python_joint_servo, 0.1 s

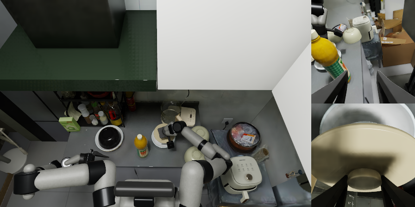R joints -31 39 -46 -106 -91 -52 -49, 457 -78 115, 37 11 -92, -29 96 -1, 44. L joints -6 117 -51 -116 42 -73 -52, 206 243 280, 0 -96 -29, -98 6 -20, 39. Camera -108 -43 1290, 56 2 -83, 1 -100 -2
right.servo_j([-0.536, 0.678, -0.811, -1.856, -1.595, -0.911, -0.855])
right.gripper.move(0.044)
left.servo_j([-0.099, 2.034, -0.888, -2.029, 0.733, -1.279, -0.916])
left.gripper.move(0.039)

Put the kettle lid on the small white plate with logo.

right.servo_j([-0.523, 0.661, -0.813, -1.837, -1.622, -0.905, -0.839])
right.gripper.move(0.037)
left.gripper.move(0.041)
